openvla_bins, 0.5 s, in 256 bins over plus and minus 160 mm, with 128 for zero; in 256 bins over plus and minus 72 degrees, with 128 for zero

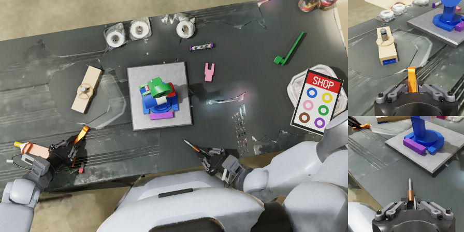R 79 114 1490, -56 -31 77, 61 -78 13, 13. L -313 70 1497, 43 -53 73, 83 56 -8, 16. Camera 1500, 0 -16 -99

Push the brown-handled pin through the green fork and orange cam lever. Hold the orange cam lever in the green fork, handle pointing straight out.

119 90 70 125 123 145 0 157 103 70 126 129 147 0
